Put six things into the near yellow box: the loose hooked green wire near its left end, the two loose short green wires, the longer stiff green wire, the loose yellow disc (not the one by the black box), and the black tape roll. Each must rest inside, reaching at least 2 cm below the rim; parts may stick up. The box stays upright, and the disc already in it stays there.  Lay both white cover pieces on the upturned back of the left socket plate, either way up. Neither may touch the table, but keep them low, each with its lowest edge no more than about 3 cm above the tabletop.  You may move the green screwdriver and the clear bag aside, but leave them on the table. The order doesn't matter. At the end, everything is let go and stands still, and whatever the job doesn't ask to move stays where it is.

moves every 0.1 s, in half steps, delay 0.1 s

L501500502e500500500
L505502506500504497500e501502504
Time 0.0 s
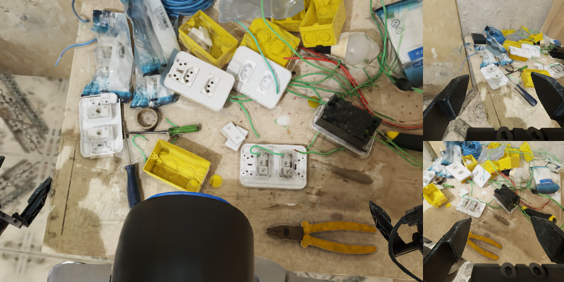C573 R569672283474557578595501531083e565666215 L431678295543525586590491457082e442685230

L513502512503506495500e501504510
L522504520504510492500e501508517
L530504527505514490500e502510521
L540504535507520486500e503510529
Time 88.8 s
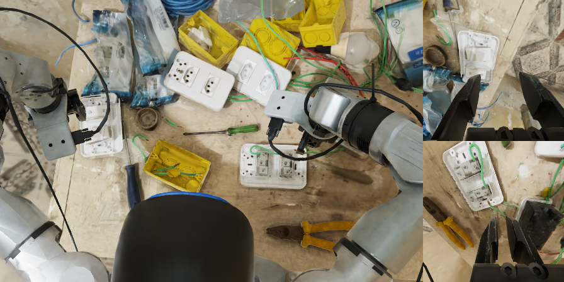C573 R545701311500600499542501591012e561628281 L439701320500600500404500474050e432634285

L567498548514484488500e519500516
L592496556514476480500e527502522
L602494558513468478500e532502525
L606494551508462478500e536502524
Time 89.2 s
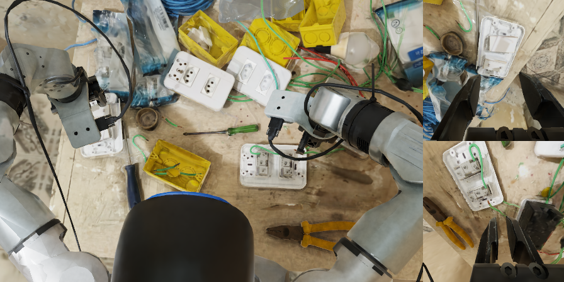C573 R545701311500600499542501591012e560628281 L449701328504600507406506466050e435635288

L607494540502456480500e540502526
L606496526494450481500e542502525
L597500509486448483500e542502522
L587504494478448487500e544502521
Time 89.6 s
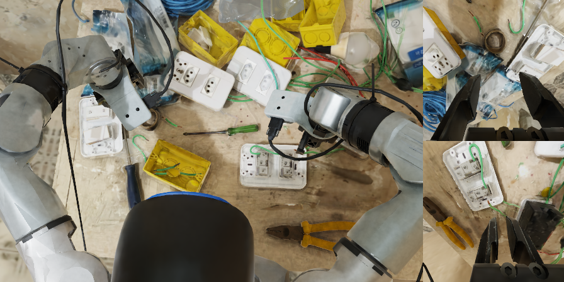C573 R545701311500600499542501591012e560628281 L469702334511599509419514442050e443636293

L575506481474452491500e543502516
L564506470472456495500e537500513
L552506466473462496500e532500510
L539502469476470497500e524498506
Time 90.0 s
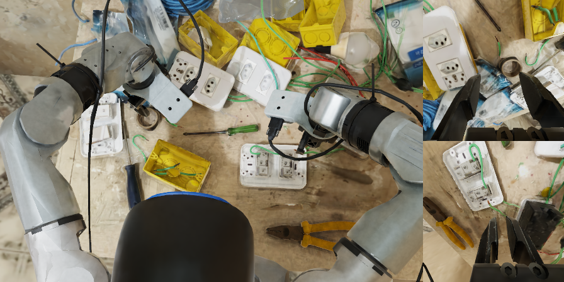C573 R545701311500600499542501591012e560628281 L479704331512599498434507425050e449637296

L526498478483480499500e517498504
L515496490490488498500e508498501
L509494498497494497500
L508492501
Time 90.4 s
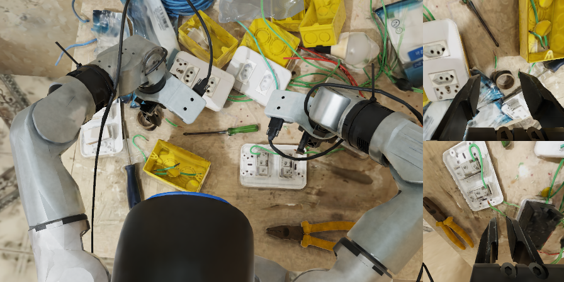C573 R545701311500600499542501591012e560628281 L482705327512599491443499418050e452637297

L507492502
L505492503
L505492503
L503494503
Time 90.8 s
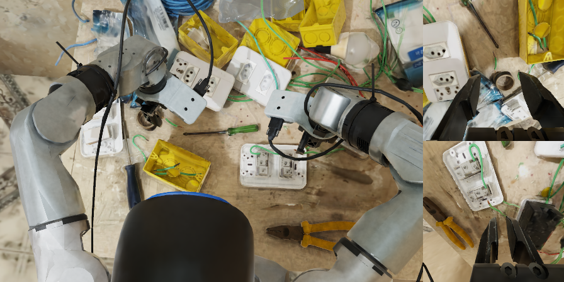C573 R545701311500600499542501591012e560628281 L482705327513599490443499418050e452637297

L503496503
hold
hold
hold
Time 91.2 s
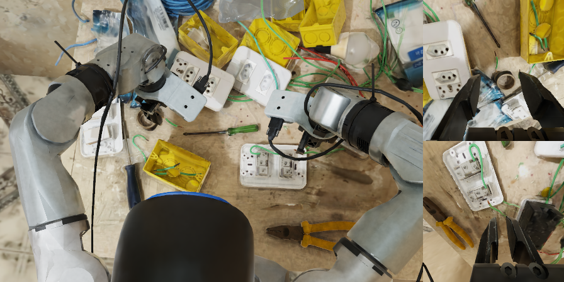C573 R545701311500600499542501591012e560628281 L483704327514599491444500417050e452637297

hold
L502516499500500500464
L502530499500498500464
L500544497498498501477
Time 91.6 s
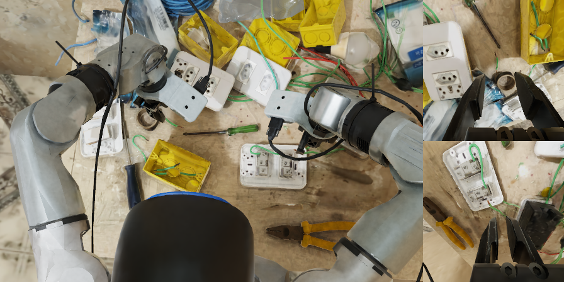C573 R545701311500600499542501591012e560628281 L483705327514599491444500417028e453637297

L497548500500498503494
L496548501
L493542504501498502500
L490532503
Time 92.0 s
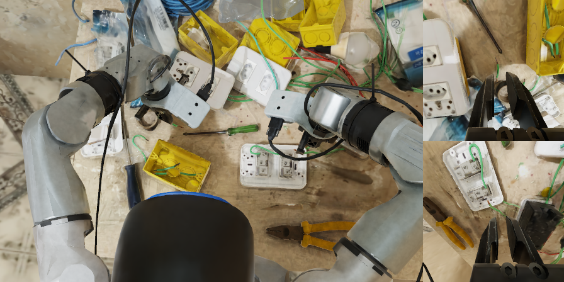C573 R545701311500600499542501591012e560628281 L484713327515598490446499416014e454642298

L491526502
L493524501
L492526499
L490520501502502506500
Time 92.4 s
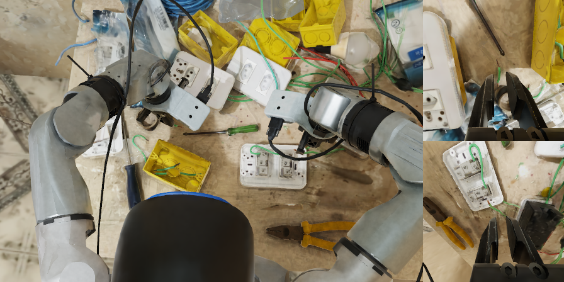C573 R545701311500600499542501591012e560628281 L484717327516598490447500415014e455646298

L488516502502504506500
L488516502502504506500
L487516500502504506500
L489516499502504506500
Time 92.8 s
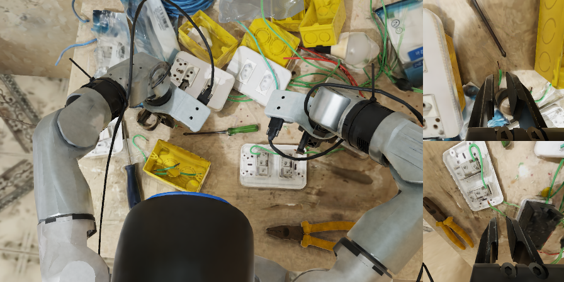C573 R545701311500600499542501591012e560628281 L485719327517598490447500415014e456647298

L489516499502504506500
L487516500501504507500
L487516500501504507500
L487512500501504507500
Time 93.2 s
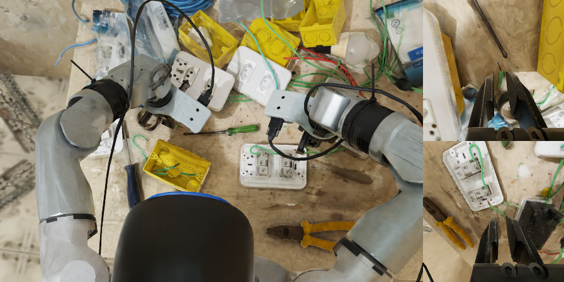C573 R545701311500600499542501591012e560628281 L485720327517598491447501415014e456648298

L486510499502504506500
L486508499502504506500
L487508498501504504500
L486508499501502507500
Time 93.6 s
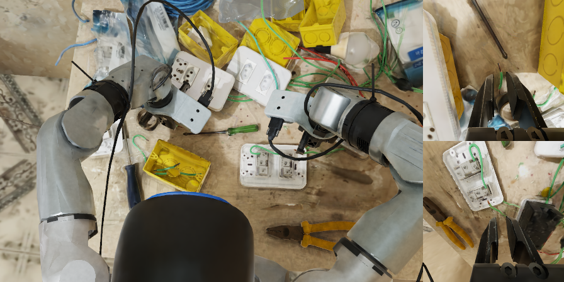C573 R545701311500600499542501591012e560628281 L485720327517598490447501415014e456649298

L487506500501502507500
L487506500
L493504501
L494504500
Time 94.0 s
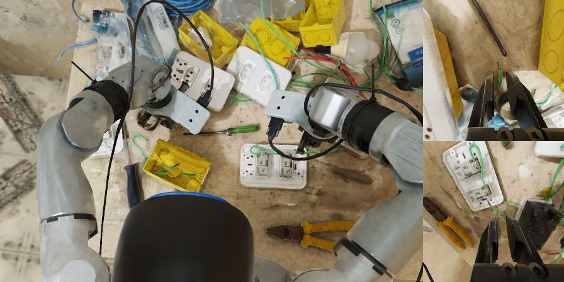C573 R545701311500600499542501591012e560628281 L484721327515598491446500416014e456649298

L494504500
L497504497
L497504497
L497502497
L497502497
L497502497
hold
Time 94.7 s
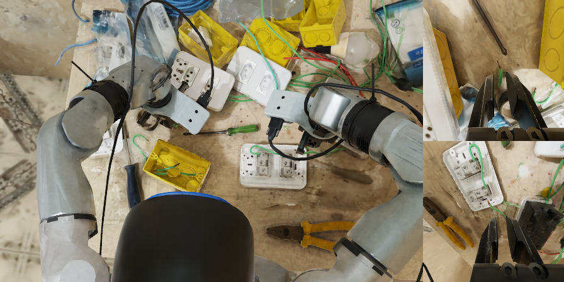C573 R545701311500600499542501591012e560628281 L484721327514599491446500416014e457649298

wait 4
L499506498
L499508498
L499508498
L497508497
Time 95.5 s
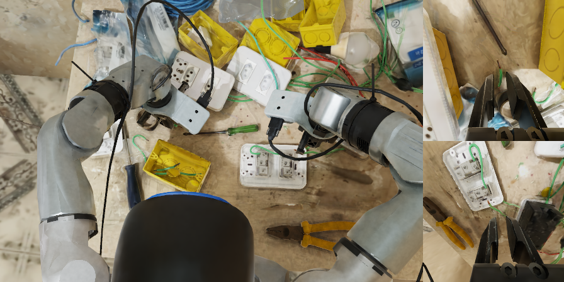C573 R545701311500600499542501591012e560628281 L484721327514599491445500416014e457649298

L497508497
L497506497
L497508497
L497508497
L497508497
L497508497
L497508497
L497508497
L497508497
L497508497
L497508497
L497506497
L497504497
L497504497500500500486
L497504497500500500486
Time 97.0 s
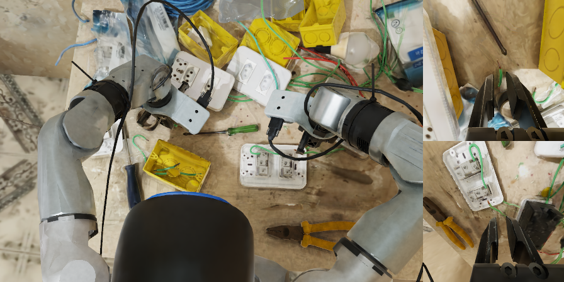C573 R545701311500600499542501591012e560628281 L483721327514599490445499416009e457649298

L500504500
L503504500
L503504500
L501504502
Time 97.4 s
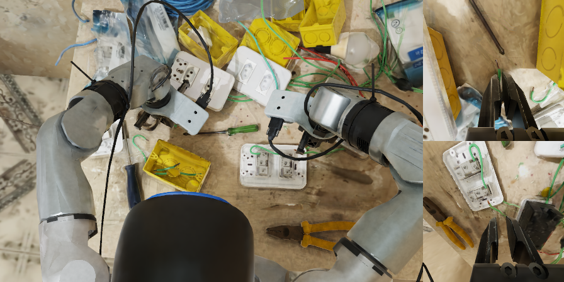C573 R545701311500600499542501591012e560628281 L483721327513599490445499416002e456648298

L503482500
L503462500
L503444497
L511434501
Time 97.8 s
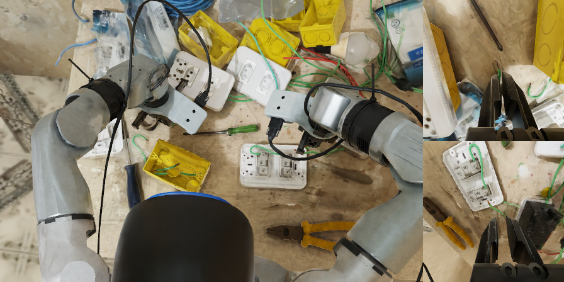C573 R545701311500600499542501591012e560628281 L482718327512599491446499416002e455646297

L513432500
L514432498498500494498
L517430499498498491498
L520430499497498490498
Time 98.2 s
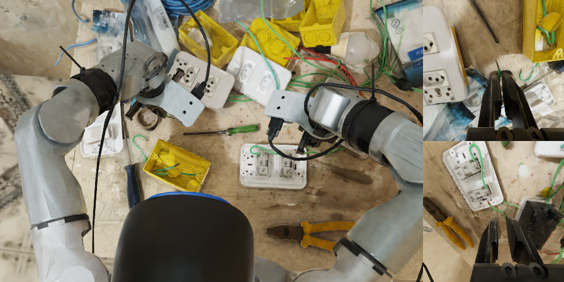C573 R545701311500600499542501591012e560628281 L480707328509599492445499417002e453638297

L521450498498498491498
L521470498498498491498
L521484498498498491498
L520484499499498490498
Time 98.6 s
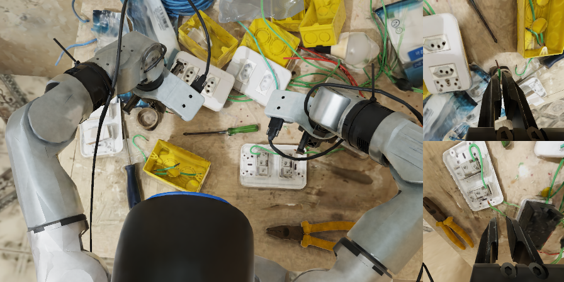C573 R545701311500600499542501591012e560628281 L480703327509599491445498417002e452635296

L520484502499498490498
L521484500499498490498
L517488501501498492498
L511492501
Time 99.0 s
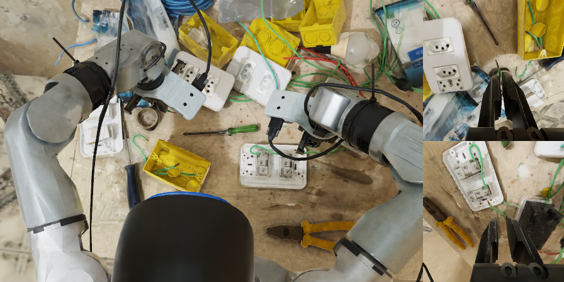C573 R545701311500600499542501591012e560628281 L482701327512599491446499416002e452634296

L506496500
hold
hold
hold
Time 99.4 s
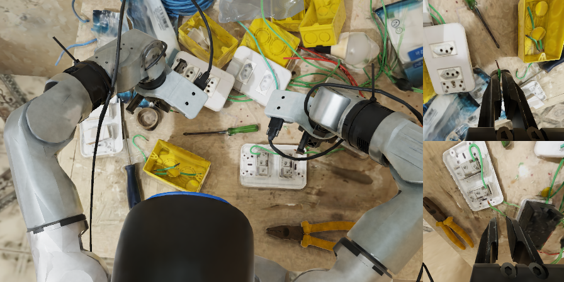C573 R545701311500600499542501591012e560628281 L483701327513599491446500416002e452634296

hold
L499502496e500500500
L500506487498504501498e496500498
L500514472497506503498e490500498
L498522457495510504498e486500496
L495526444497514505498e482500494
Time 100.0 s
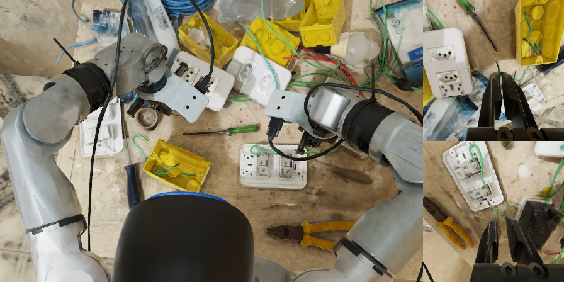C573 R545701311500600499542501591012e560628281 L484701324515598489445499417002e451634296

L494528437500518506498e479500494
L494526434502520506498e478500492
L497522434504522505498e479500491
L499518438505524503498e481500493
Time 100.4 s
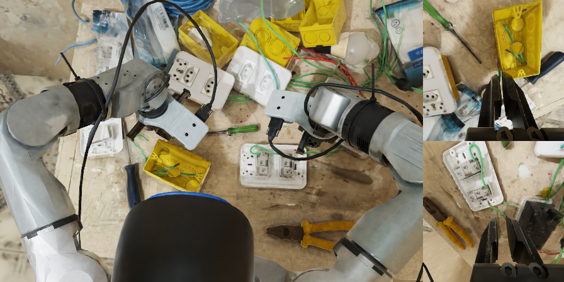C573 R545701311500600499542501591012e560628281 L484705312513598486438497422002e446633294

L499514446506522500498e484500493
L499510456506518500498e486502493
L497508471506514500498e492502496
L497506487506510500498e496502498
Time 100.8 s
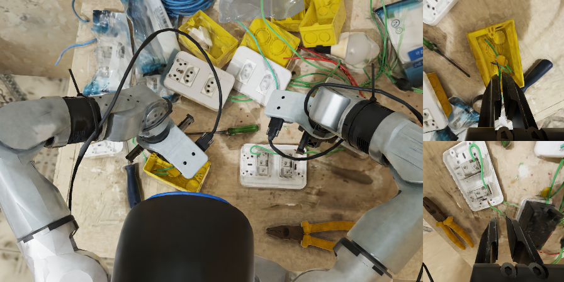C573 R545701311500600499542501591012e560628281 L484706305513598486432499426002e444633293

L497506497504508502498
L496506501503506503498
L496506501503506503498
L496506501503506503498
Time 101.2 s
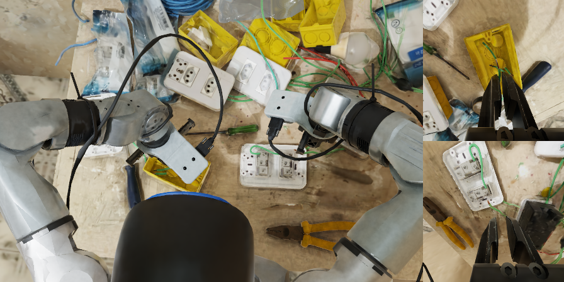C573 R545701311500600499542501591012e560628281 L484706304513598487431500427002e444632293

L496506498
L497504497
L499502496
L499502498
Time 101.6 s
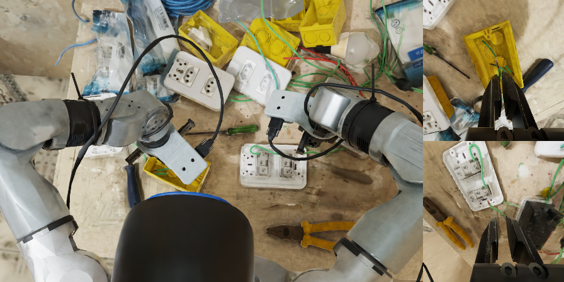C573 R545701311500600499542501591012e560628281 L484706304512599488430500429002e444633293

hold
L499508498
L499512498
L500524500
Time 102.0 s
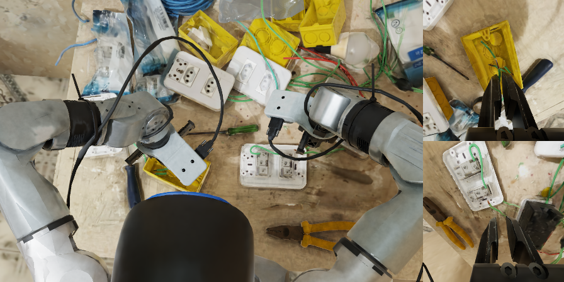C573 R545701311500600499542501591012e560628281 L484707303512598487429499429002e444633293

L500532503
L501536504
L500536506
L500526506
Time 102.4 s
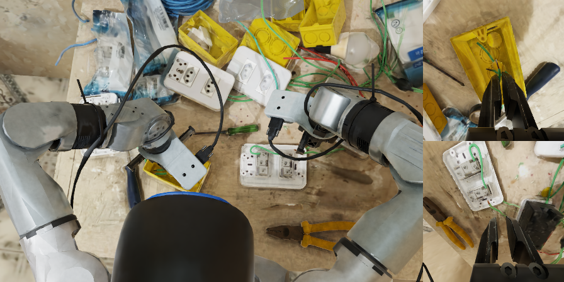C573 R545701311500600499542501591012e560628281 L484713303511598487429499430002e445637294

L500518506
L498508504
hold
L498500501502498499514
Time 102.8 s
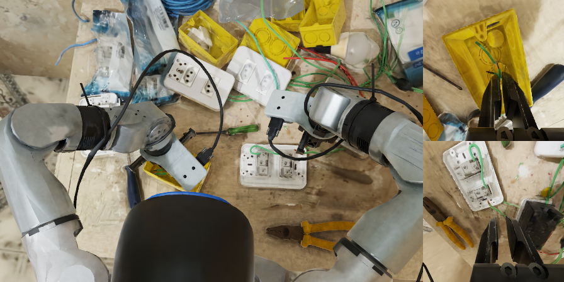C573 R545701311500600499542501591012e560628281 L484716303511598487429499430002e446639295

L500500503502498499509
L498500501500498500506
hold
hold
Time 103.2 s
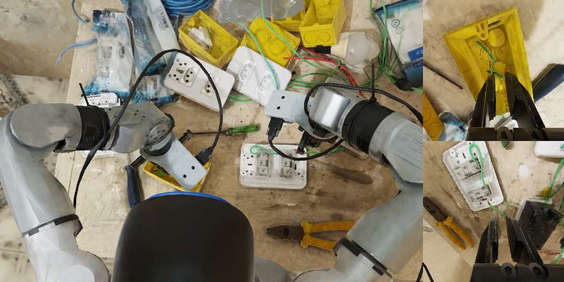C573 R545701311500600499542501591012e560628281 L484716304512599488429500429011e445639295

hold
L500480500
L500462500
L502446499500500500506
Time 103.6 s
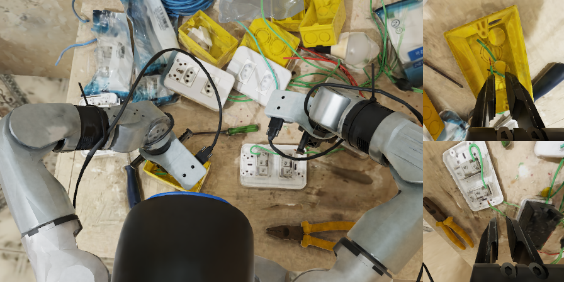C573 R545701311500600499542501591012e560628281 L483715304512599489429500429011e445638294

L506444495499500498506
L506462492
L506482492496496498500
L506494492496496498500
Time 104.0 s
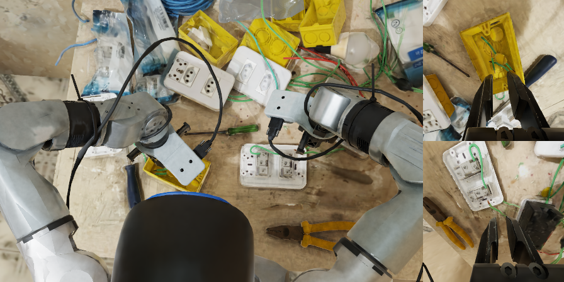C573 R545701311500600499542501591012e560628281 L483707305511599490428501430017e444633293

L506494495
L507494496
L507494496
L506496498
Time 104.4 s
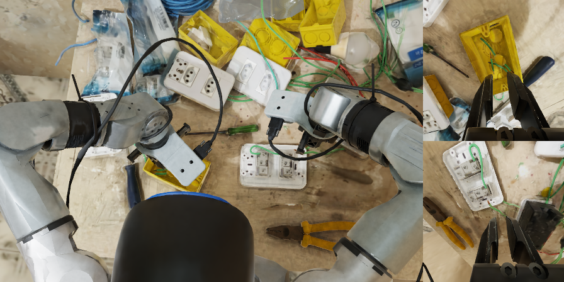C573 R545701311500600499542501591012e560628281 L483707304511599490429500429017e444633293

L503498497
hold
hold
hold
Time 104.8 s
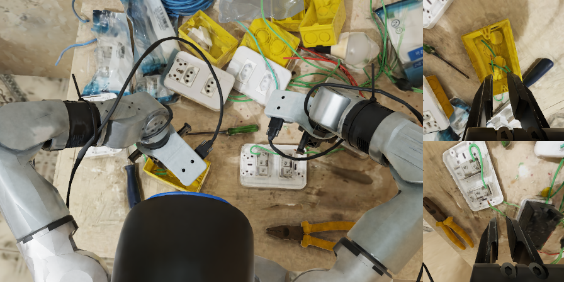C573 R545701311500600499542501591012e560628281 L484707304512599489430500429017e443633293

L502498506502502499500e500502500
L505498525505508496500e497510500
L506498547509514492500e494522502
L495500572516520494500e490532501
L476502589523524499500e489536499
L451504594523526509500e487538498
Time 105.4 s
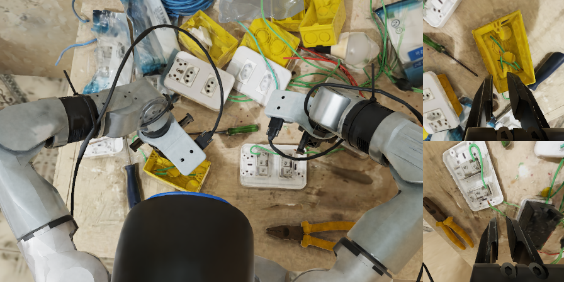C573 R545701311500600499542501591012e560628281 L484707312516598491425506435017e442637293

L427508588523522517500e486536496
L413510574518518524500e488534495
L413508555514514525500e489526493
L433506538510510521500e493516495
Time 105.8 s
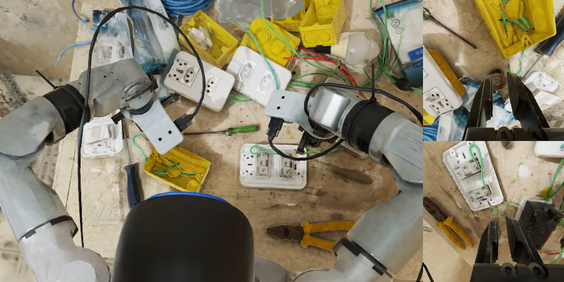C573 R545701311500600499542501591012e560628281 L474709322507600497418504442017e441643293

L458502522508506512500e496506498
L478502511505504509500
L488502505502502506500
L488502505502502506500
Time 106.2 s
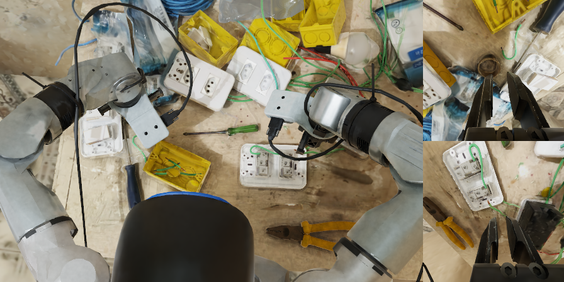C573 R545701311500600499542501591012e560628281 L469709325502600499417501445017e440644292

L490502506504502505500
L491502505504502505500
L491502505
L493502501
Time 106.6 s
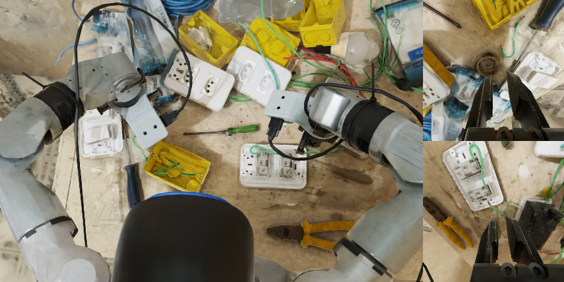C573 R545701311500600499542501591012e560628281 L468709326501600500416500445017e440644292

L496502501
hold
hold
hold
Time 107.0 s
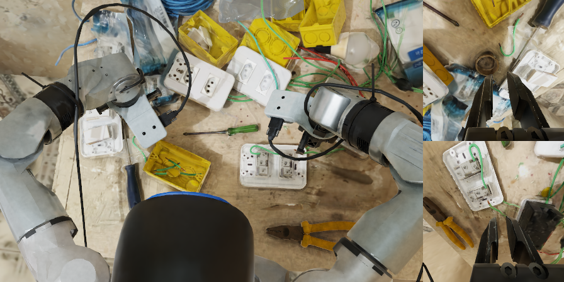C573 R545701311500600499542501591012e560628281 L467709326500600500416500445017e440645292

hold
L500520500
L500538503
L500548506
L500544506
L498532504
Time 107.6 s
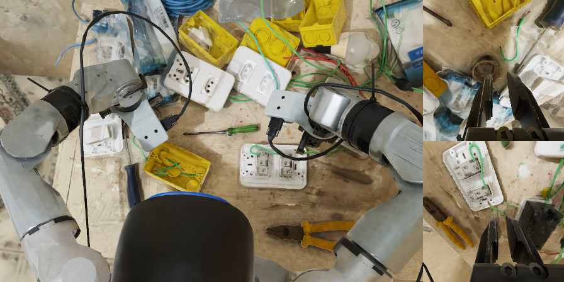C573 R545701311500600499542501591012e560628281 L467715326500600500416500445017e442648293

L497522503
L500510503
L501506502
hold
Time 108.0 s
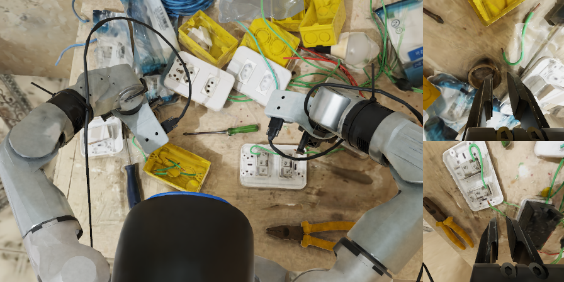C573 R545701311500600499542501591012e560628281 L467719326500600500417500445017e443650293

hold
L502502499500500500483
L502502499500500500483
L500500497500500500494
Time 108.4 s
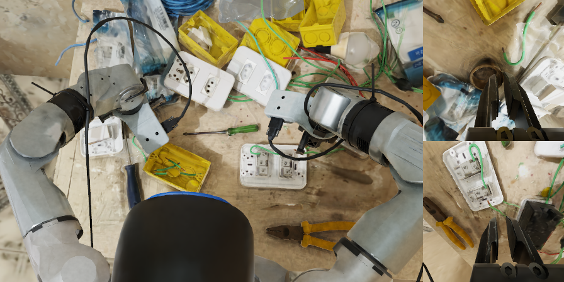C573 R545701311500600499542501591012e560628281 L467719327500600500417500445006e443650293

hold
hold
hold
L499480498
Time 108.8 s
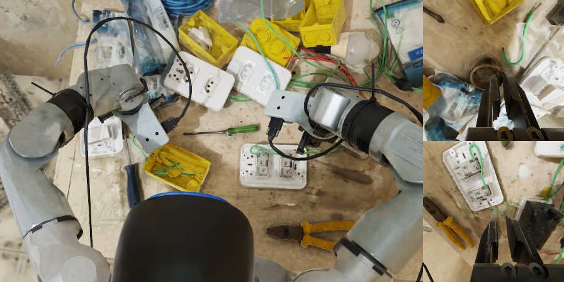C573 R545701311500600499542501591012e560628281 L467719326500600501417500445004e443650293

L499456498
L503438500
L507430502
L514428498498498494497
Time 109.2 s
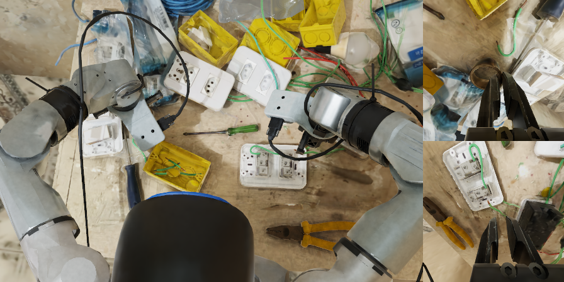C573 R545701311500600499542501591012e560628281 L465713327496600502416498446004e441646293

L516428497496498493497
L514450498496498493497
L513472497498498491497
L513486497498498491497
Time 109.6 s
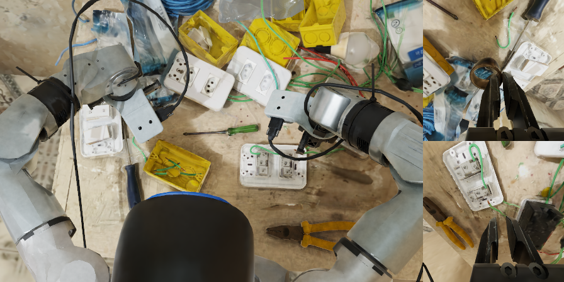C573 R545701311500600499542501591012e560628281 L466704327496600501416497446004e439642292

L513488500499498493497
L514490501499498493497
L514490501499498493497
L511492501500498494497
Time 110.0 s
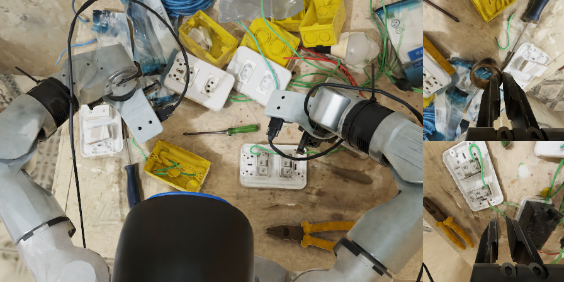C573 R545701311500600499542501591012e560628281 L466703326497600501416498446004e439641292

L506494500
L503496500
hold
hold
